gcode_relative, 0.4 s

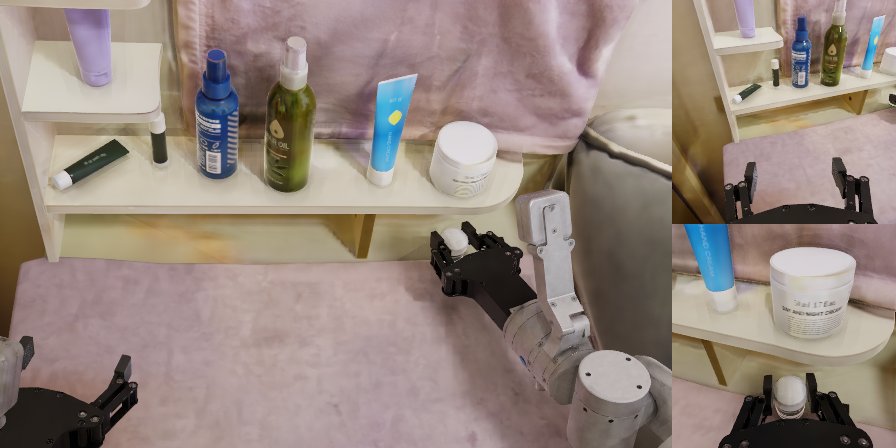R 580 -23 52, 90 34 -26, 35 -93 1, 31. L 357 331 180, 94 -22 -26, -23 -97 2, 71. Camera -5 206 809, 62 -10 -78, -5 -99 9

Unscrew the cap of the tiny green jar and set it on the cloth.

T1 G91 G1 X-35.1 Y3.4 Z20.4 A0.1 B-0.3 C1.8 S0.0
